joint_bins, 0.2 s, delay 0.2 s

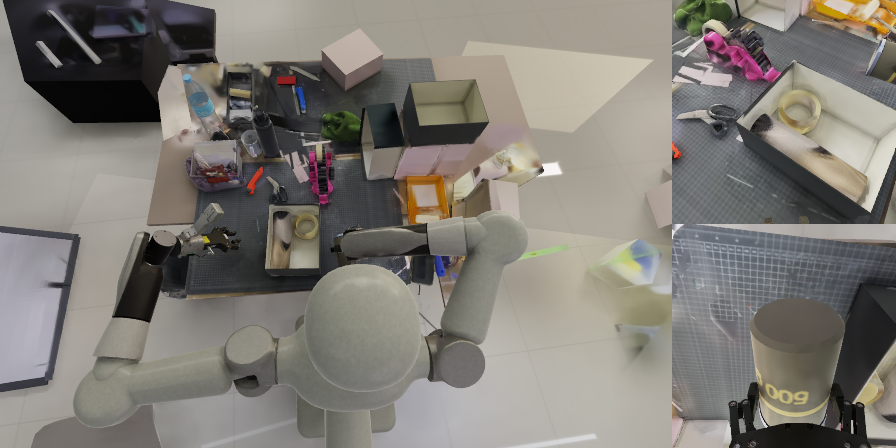R joints 115 21 -115 -112 -2 -5 64, 348 -7 164, 25 5 -97, -13 99 2, 69. L joints -57 98 62 -103 -53 25 -57, 378 374 216, 38 -52 -77, -81 -59 1, 25. Camera 31 46 1199, 37 -2 -93, -2 -100 1

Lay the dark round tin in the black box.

129 106 134 152 141 133 128 107 128 128 128 128 128 128 128 95
